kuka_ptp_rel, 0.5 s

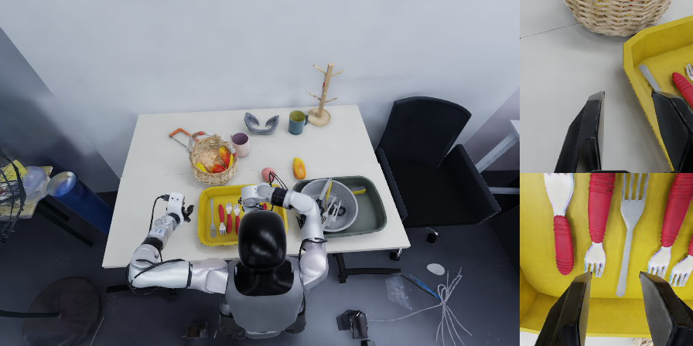R joints -102 -20 84 24 -10 -25 75, 294 33 81, 14 0 -99, -3 100 -1, 32. L joints -51 112 -73 -14 -97 -2 -11, 306 272 121, 78 -25 -57, -29 -96 1, 32. Camera -191 19 1071, 55 -2 -83, -4 -100 0

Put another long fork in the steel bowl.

R: PTP_REL {A1 2.75, A2 5.99, A3 2.50, A4 8.68, A5 -3.97, A6 -2.28, A7 -5.25}
R: GRIP(32.5)
L: GRIP(31.8)
